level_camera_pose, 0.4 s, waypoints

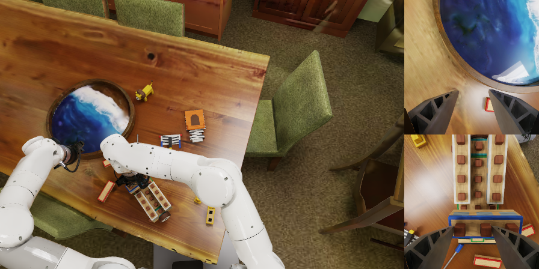R -247 1081 294, 1 100 0, -79 0 -62, 45. L -542 1149 417, -6 94 33, 74 -18 64, 38. Camera 1285, -1 91 41, 100 1 0
R438770324501600500421500438045 L365787354494594533574482564038

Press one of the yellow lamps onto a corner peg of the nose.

R439777324501600500422501438033 L335795350472591530562494578037
